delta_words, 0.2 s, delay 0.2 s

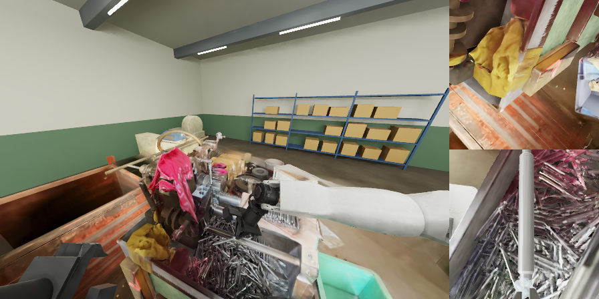R 51 481 337, -44 90 -5, -12 -1 99, 4. L -257 324 129, 1 83 55, 0 55 -83, 89. Base. Camera 487, 0 35 94, 100 0 0

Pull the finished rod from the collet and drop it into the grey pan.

R right 5 down 20 near 9 ccw 1 tipright 1 open 14 L right 0 tipaway 0 B500500500
